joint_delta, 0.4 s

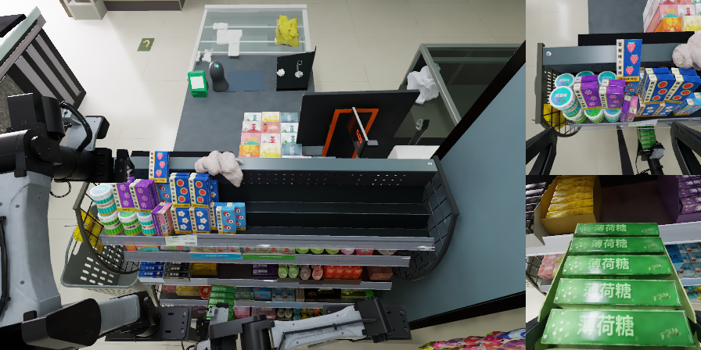R joints 100 177 108 -28 46 108, 50 140 -264, 72 4 -69, -5 -99 -11, 91. L joints 13 76 98 -82 7 12, 277 323 312, 51 -1 -86, -2 -100 0, 98. Camera -80 -27 825, 54 1 -84, -1 -100 -2

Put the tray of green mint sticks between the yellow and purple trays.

R497521492451557500495 L500500500500500500501
